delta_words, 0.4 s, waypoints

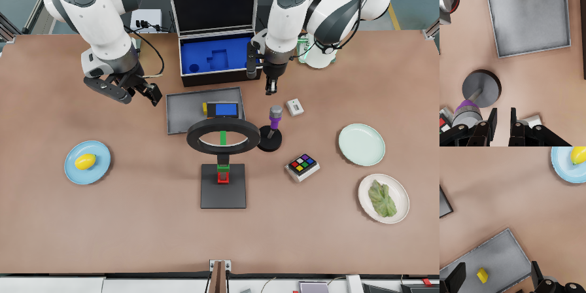R -254 611 377, -2 100 -3, -91 0 42, 84. L 175 699 467, 5 100 -4, 6 4 100, 21. Camera 943, -1 94 33, 100 1 0

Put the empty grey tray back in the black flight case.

R left 84 up 19 away 1 tipaway 1 ccw 22 tipright 1 close 1 L left 80 down 40 away 9 cw 24 tipright 1 open 5
